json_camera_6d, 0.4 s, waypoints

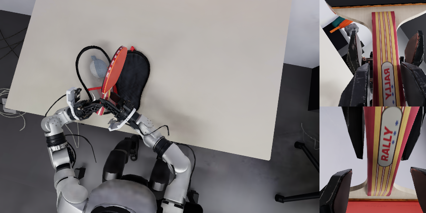R -184 -33 704, -76 -62 -19, -14 43 -89, 57. L -202 -10 719, 93 -29 -24, -11 41 -90, 28. Camera 905, 0 -13 -99
{"right": {"position": [-0.184, -0.033, 0.704], "rotation": [-0.633, 0.653, 0.416, -0.136, 0.435, -0.890], "gripper": 0.057}, "left": {"position": [-0.202, -0.010, 0.719], "rotation": [-0.363, -0.864, -0.349, -0.111, 0.412, -0.904], "gripper": 0.028}}

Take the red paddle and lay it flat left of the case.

{"right": {"position": [-0.139, 0.003, 0.704], "rotation": [-0.634, 0.654, 0.413, -0.135, 0.432, -0.892], "gripper": 0.085}, "left": {"position": [-0.257, -0.025, 0.718], "rotation": [-0.372, -0.842, -0.391, 0.123, 0.373, -0.920], "gripper": 0.000}}
